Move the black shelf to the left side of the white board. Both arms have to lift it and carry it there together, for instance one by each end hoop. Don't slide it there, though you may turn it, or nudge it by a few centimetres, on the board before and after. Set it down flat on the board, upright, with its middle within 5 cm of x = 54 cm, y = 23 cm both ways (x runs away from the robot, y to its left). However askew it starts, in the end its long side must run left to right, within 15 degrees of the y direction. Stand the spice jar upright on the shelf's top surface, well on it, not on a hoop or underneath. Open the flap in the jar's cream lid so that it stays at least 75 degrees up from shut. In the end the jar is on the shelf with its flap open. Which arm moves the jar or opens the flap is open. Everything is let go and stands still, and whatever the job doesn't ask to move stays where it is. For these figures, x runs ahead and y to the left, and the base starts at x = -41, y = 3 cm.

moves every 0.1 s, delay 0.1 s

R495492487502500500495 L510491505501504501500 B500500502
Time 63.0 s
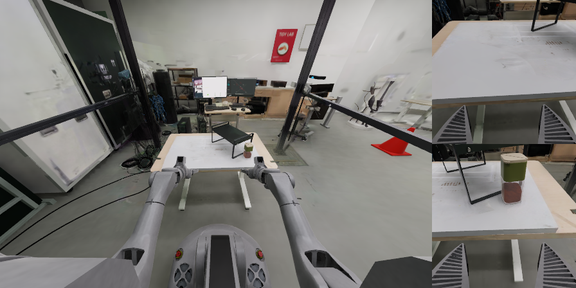C533 R560661406500563578600500501119e550604257 L451662406503564576600499498119e436603260 E500533

R491484475504500500495 L521483510503508502500
R486480459505500500486 L530473517504513503500
R485477450506500500489 L534467521505515504500
R484476446506500500485 L534463523505516505500
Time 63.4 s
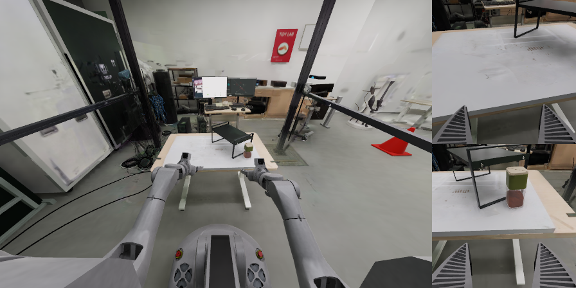C533 R555652396499557582600500501105e548605244 L462654411512562578599501484119e433601264 E500533

R485476446507500500490 L535464522505516505500
R485475446507500500485 L533464523506515505500
R485475446506500500490 L534463524506516505500
R485475446506500500485 L535461525506516505500
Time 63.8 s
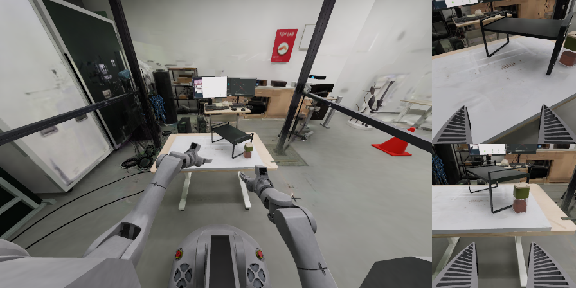C533 R547640375498548588600501502084e546601217 L479641418528557577592509461119e428595275 E500533

R485475446507500500490 L534460526506516504500
R486475446507500500485 L536460525506516504500
R486475446506500500490 L535460525507515504500
R485475448506499499486 L534461525507515504500
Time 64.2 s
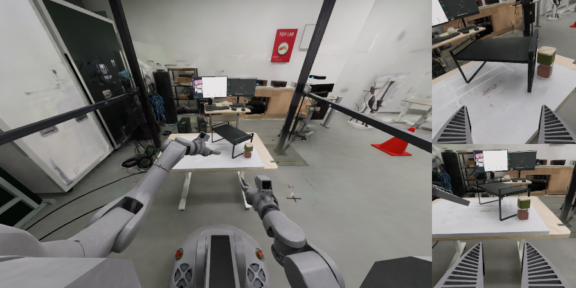C533 R540627355497538593600501503062e548589192 L496627427543554573579517441119e425585289 E500533

R485476450506499499491 L533462524506515504500
R489483461504500500492 L523469520505511503500
R493489472503500500500 L515476515504507502500
R497494486 L508488507502503502500
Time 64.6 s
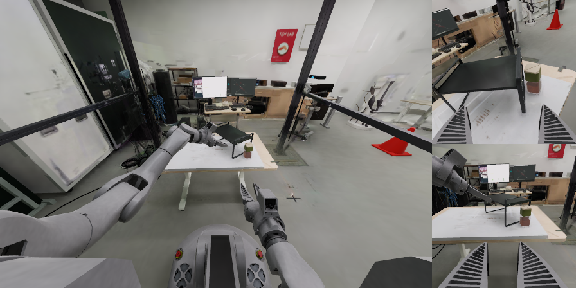C533 R535617338497529596600501503047e553573175 L509615434554551567565525428119e426574300 E500533

R499500494 L503494504
R500501498
hold
hold
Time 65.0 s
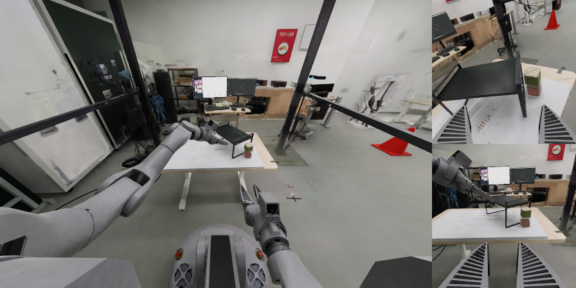C533 R534617336496529596600501503047e554571173 L510613435554551567565526428119e426572302 E500533

hold
B505501499
B510502498
B515502497
B519503497
B521504497
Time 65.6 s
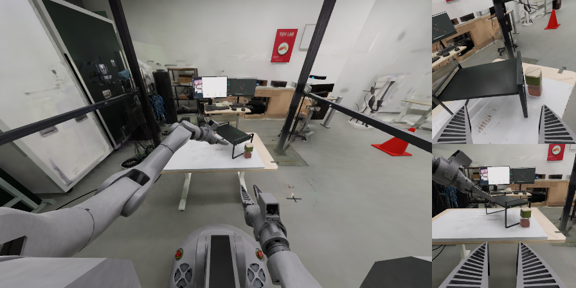C533 R534617337497529596600501503047e554570173 L510613436554551567565526428119e426572303 E500533

B522504497
B522504497
B522504497
B522504497
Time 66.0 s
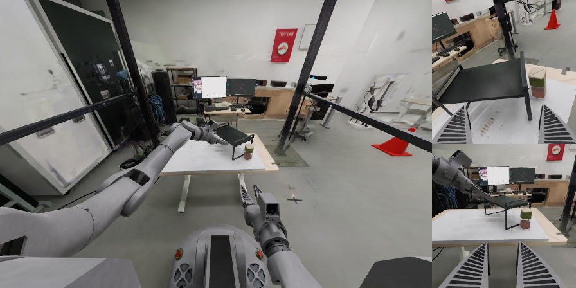C533 R540617338497529596600501503047e559571175 L516614438554551567564526428119e432573305 E500533

B522505497
B522505497
B522505497
B522504497
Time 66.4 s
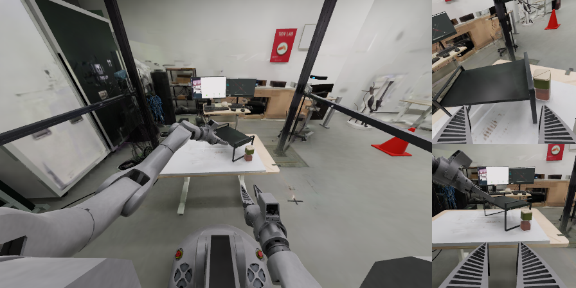C533 R537613336497529596600501503047e556567172 L512610435554551567564526428119e429569302 E500533

B522504497
B523504497
B523504497
B523505497
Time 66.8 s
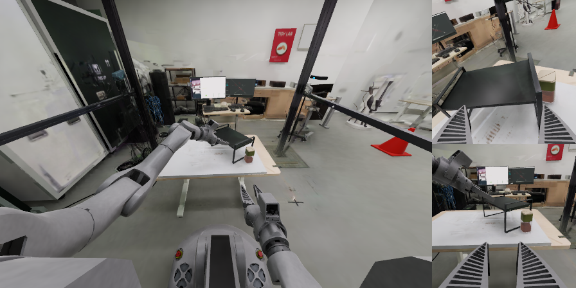C533 R537617341496529596600501504047e558571178 L512613440553551567565526429119e430573307 E500533

B522505497
B522505496
B522504496
B522504497
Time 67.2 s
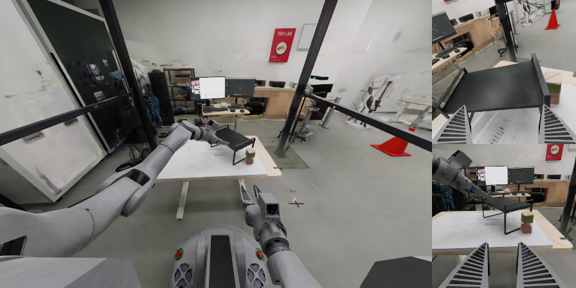C533 R534617340497529596600501503047e553571176 L510613439554551567564526428119e426573307 E500533

B522504497
B522504497
B522505497
B522505497
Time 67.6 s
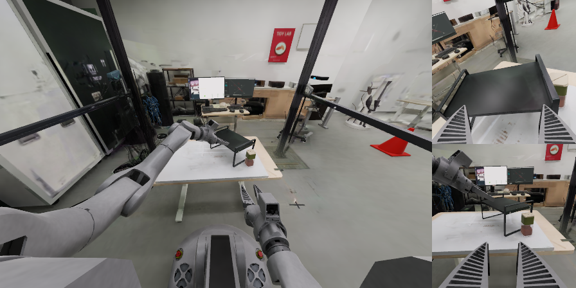C533 R535616341497529596600501503047e554570177 L510613440554551567564526428119e427572307 E500533

B522505497
B523504497
B523504497
B523504496
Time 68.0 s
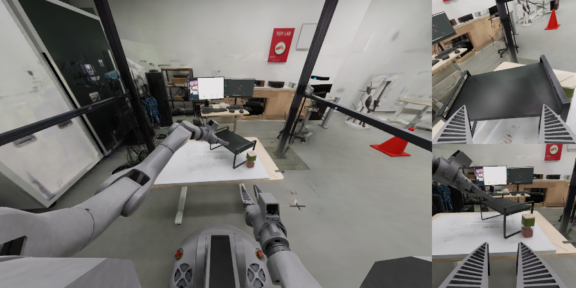C533 R534618336496529596600501504047e554572173 L509614436554551567565526428119e426574302 E500533

B522504496
B522505497
B522505497
B522505497
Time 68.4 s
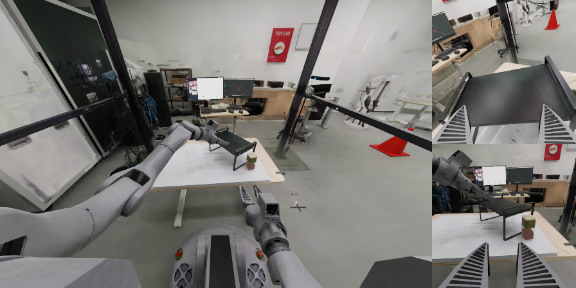C532 R532614337497529596600501503047e551568173 L507610436554551567564526428119e424570303 E500533

B522505497
B522504497
B522504497
B522504497
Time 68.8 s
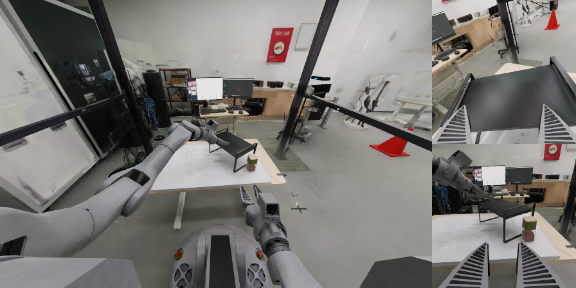C533 R537617339498529596600501502047e553570175 L513613439555551566563526427119e428572307 E500533

B522504497
B522505496
B522505496
B522505497
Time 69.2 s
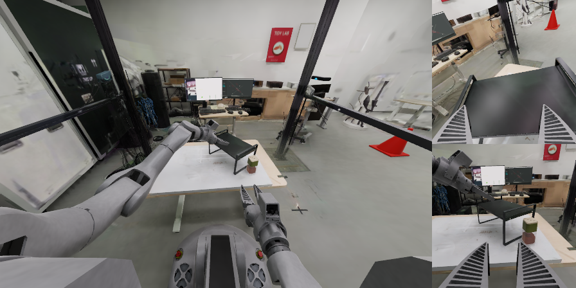C533 R538618343496529596600501504047e558571179 L512614442553551567565526428119e430573309 E500533

B523504497
B523504497
B523504497
B522504497
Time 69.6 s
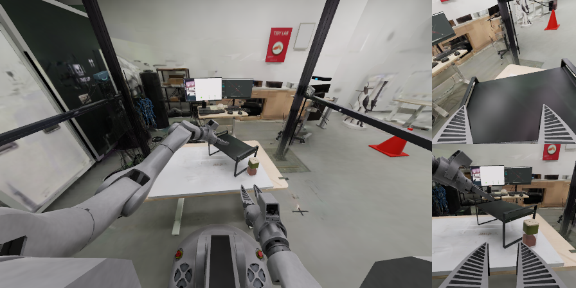C532 R537613338497529596600501503047e557567174 L512610437554551567565526428119e429569304 E500533

B522505497
B522505496
B522505497
B522505497
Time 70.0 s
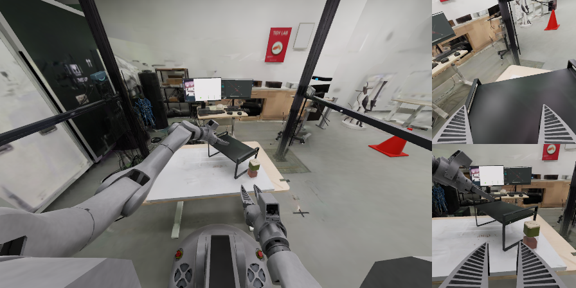C532 R535616346495529596600501505047e557570183 L509612445553551568565526429119e428571311 E500533

B522504497
B522504496
B522504496
B522505497
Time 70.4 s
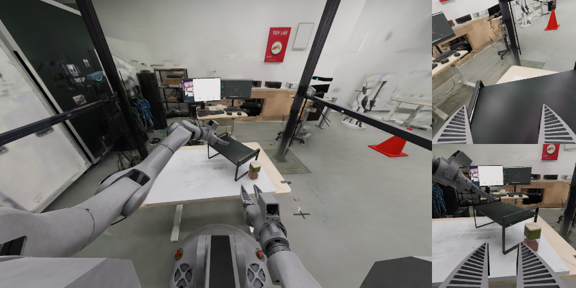C534 R531614338498529596600501502047e549568174 L508611437555551566564526427119e423570305 E500533

B522505497
B522505497
B522505497
B522504497
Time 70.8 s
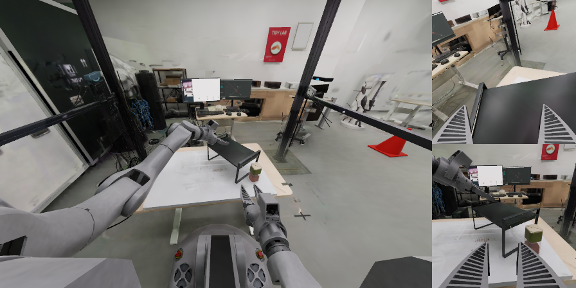C533 R539614342495529596600501505047e561568179 L512610441553551568566526429119e431570307 E500533

B522504497
B522504497
B522505497
B522505496
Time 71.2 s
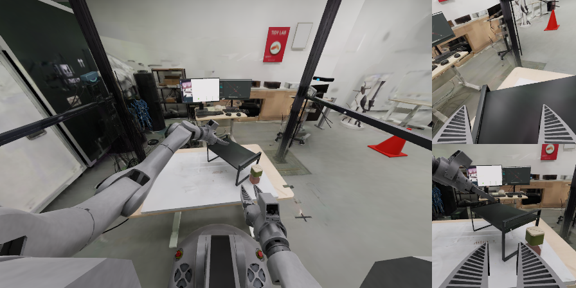C533 R540616337497529596600501503047e559569174 L516612437554551567564526428119e432571304 E500533

B522505496
B522505497
B522504497
B522504497
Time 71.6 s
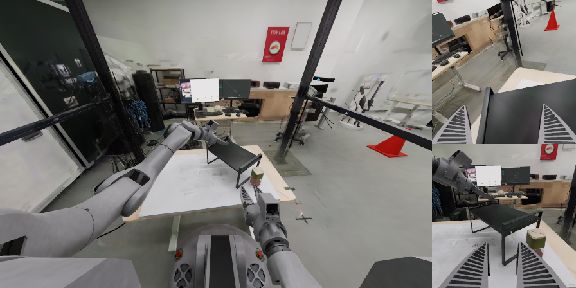C533 R537613338497529596600501503047e556567175 L512610438554551567564526428119e429569305 E500533

B523504497
B523505497
B523505497
B522505497
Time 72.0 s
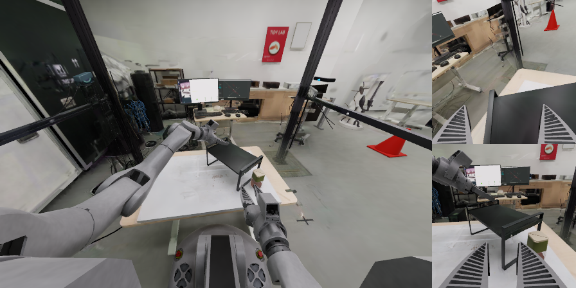C533 R534615341497529596600501503047e554569177 L510612440554551567564526428119e426571307 E500533

B522505496
B522505496
B522504497
B522504497
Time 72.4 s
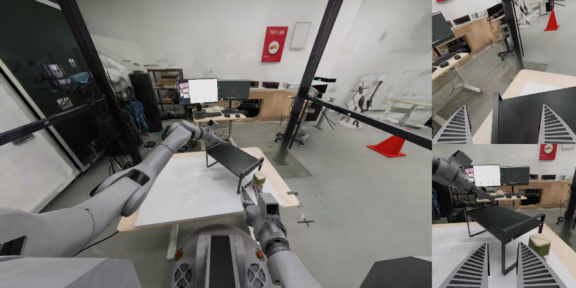C533 R534613338498529596600501502047e552567174 L510610438554551566564526428119e426569305 E500533

B522504497
B522505497
B522505497
B522505497
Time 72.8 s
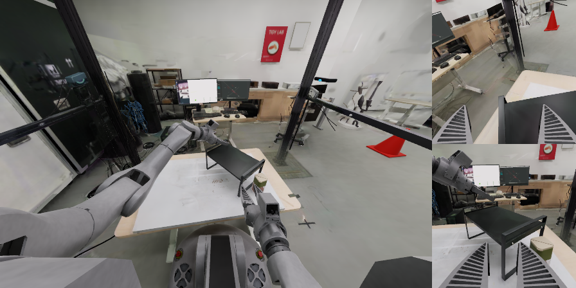C533 R537614342496529596600501504047e557568179 L511610441553551567565526428119e429570308 E500533

B522505496
B517504497
B512503498
B508502499
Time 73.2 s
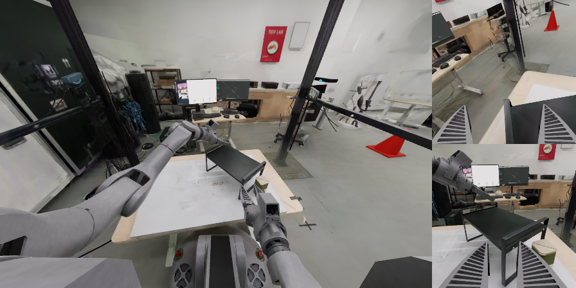C533 R538611338497529596600501502047e556565174 L514607437554551567564526428119e430567305 E500533

hold
hold
hold
hold
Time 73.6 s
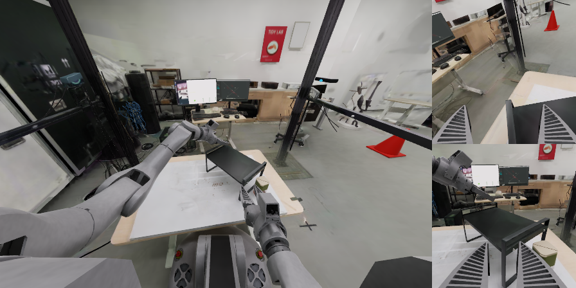C533 R538615341497529596600501503047e557570178 L513612440554551567565526428119e430571307 E500533

hold
R499515502 L503506502500500499475
R499530504 L506512505500500499475
R501542508 L511516508500501500460
R501547510 L513517510500501500466
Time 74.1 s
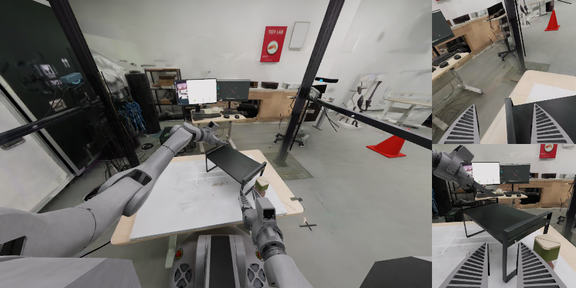C533 R537627341496529596600500504047e557574181 L514617442554552566565525428076e432571308 E500533

R501547513 L513515512501500500461
R501544516 L514515512501500500479
R501532525 L514512513501500500491
R501521533 L513508514
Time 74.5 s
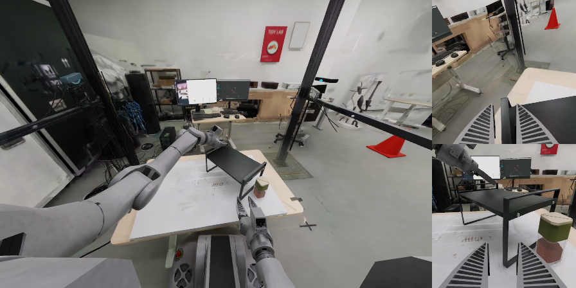C533 R536644346496530595600500504047e556582188 L518624446553552567565526428035e437568311 E500533

R501511536 L511503511
R500508535 L509501509
R500504526500501501494 L506500507
R501502517500501501494 L505499505
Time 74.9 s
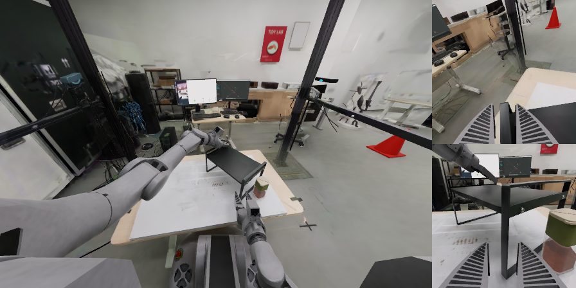C533 R536649358497529596600500503045e554590198 L522627450553552567565526428035e443564315 E500533

R501501508500500501460 L503498503500501499465
R501501504500500500460 L502498501500501499465
R501501502500500500480 L502497501501500500481
R499501501500500500488 L503498500501500500481
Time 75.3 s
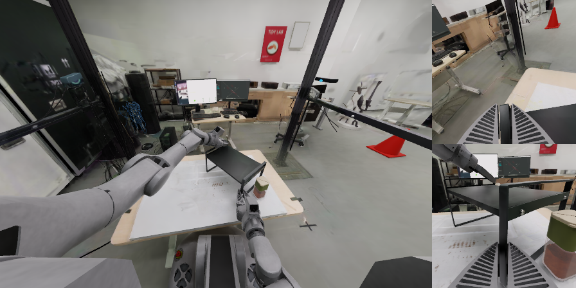C533 R537649361497529596600500503012e553591201 L522627451554552567565526428020e444562316 E500533

R499501501500500500488 L502498500500500500481
R499501501499500501488 L502498500
R499495501 L502493500
R499489500 L501487500
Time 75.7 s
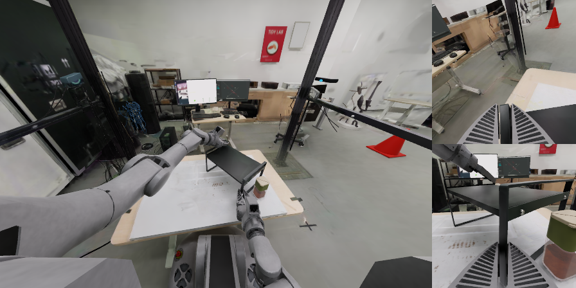C533 R537649361497529596600500503012e553591200 L522626451553552567565526428020e444562316 E500533

R498480500 L500480500
R497475500 L499477500
R497478501 L498481501
R497483501 L498487501
